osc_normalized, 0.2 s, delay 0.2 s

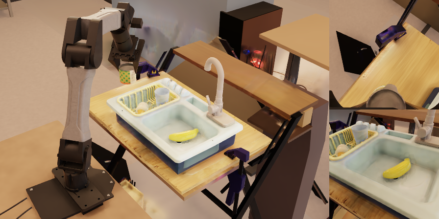R 369 297 117, 40 32 -86, 63 -78 0, 58. Camera -317 -825 826, 50 66 -56, 80 -61 0

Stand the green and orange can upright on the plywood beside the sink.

[-0.002, -0.003, -0.156, -0.002, 0.001, -0.007, 0.52]
